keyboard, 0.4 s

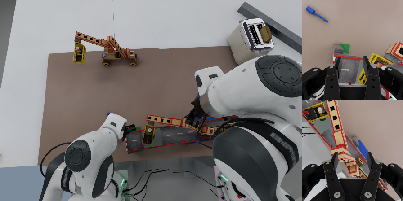R 155 520 82, -9 100 0, 48 4 88, 59. L -108 681 20, 18 96 21, 91 -25 33, 43. Camera 934, 1 97 23, 100 -1 0

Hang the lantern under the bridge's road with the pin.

R> a41 f27 s16 i1 q8 j1 L> a28 f33 w17 k6 q9 l3
